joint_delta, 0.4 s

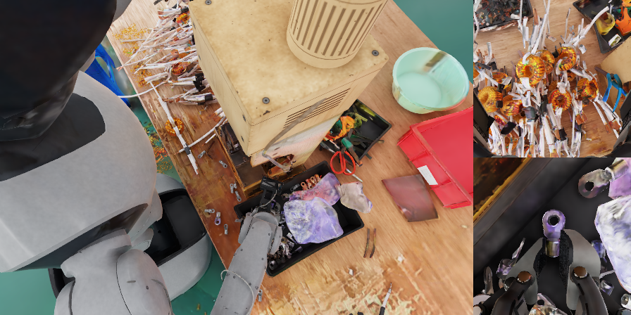R joints -80 -45 51 -101 -62 -3 46, 358 -191 17, 41 27 -87, 68 -73 9, 12. L joints 79 -54 -113 -125 37 -6 -75, 461 347 411, 81 -22 -55, -26 -96 0, 121. Camera 180 -269 996, 16 29 -94, 88 -48 0

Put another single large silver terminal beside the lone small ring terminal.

R489534521433528513541488
